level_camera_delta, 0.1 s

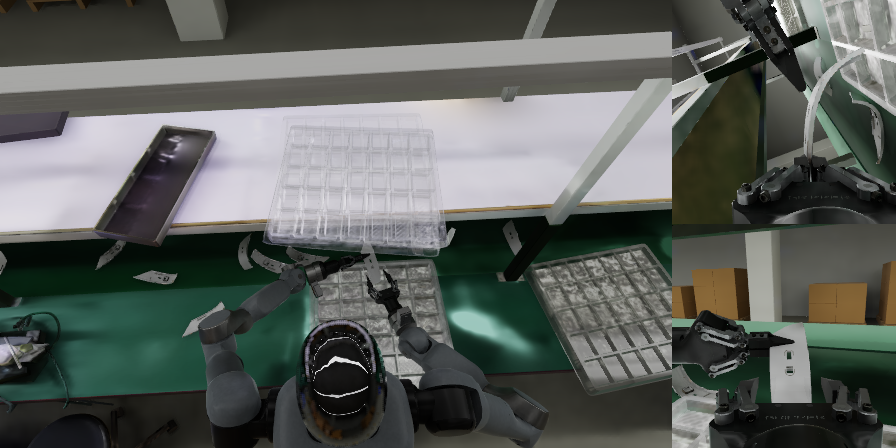R 120 1291 657, -34 16 93, 94 3 34, 65. L 94 1274 728, 94 2 34, -13 94 32, 4. Camera 1429, -2 83 56, 100 2 0

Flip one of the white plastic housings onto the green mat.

R494503521500500500501 L500500500500500500496
